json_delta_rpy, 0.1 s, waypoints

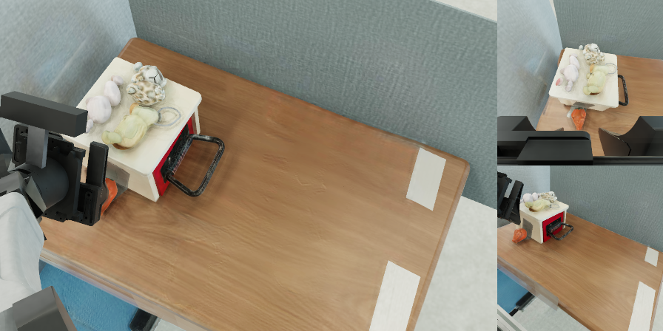R 233 193 100, 72 7 -69, 13 -99 3, 64. Camera 1 -162 846, 43 20 -88, 43 -90 0

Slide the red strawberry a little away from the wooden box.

{"arm": {"position": {"x": -0.2, "y": 1.9, "z": 4.3}, "rotation": {"roll": 1.0, "pitch": -0.4, "yaw": 0.8}}}
